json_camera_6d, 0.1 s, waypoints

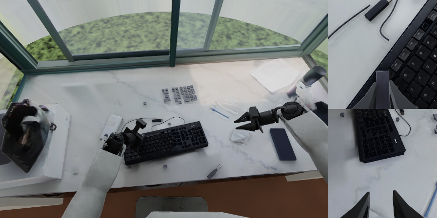R 345 74 758, -80 30 52, -1 -87 49, 28. L -118 141 817, 36 3 93, 77 56 -31, 16. Base. Head 0 61. Camera 826, 0 -49 -87
{"right": {"position": [0.345, 0.074, 0.758], "rotation": [-0.605, -0.387, -0.696, -0.007, -0.871, 0.491], "gripper": 0.028}, "left": {"position": [-0.118, 0.141, 0.817], "rotation": [0.530, -0.829, -0.177, 0.770, 0.558, -0.309], "gripper": 0.016}, "base": [0.000, 0.000, 0.000], "head": [0.000, 1.057]}

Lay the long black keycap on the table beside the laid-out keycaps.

{"right": {"position": [0.345, 0.074, 0.758], "rotation": [-0.604, -0.388, -0.696, -0.006, -0.871, 0.491], "gripper": 0.028}, "left": {"position": [-0.106, 0.128, 0.803], "rotation": [0.535, -0.829, -0.166, 0.773, 0.559, -0.300], "gripper": 0.000}, "base": [0.000, 0.000, 0.001], "head": [0.000, 1.057]}
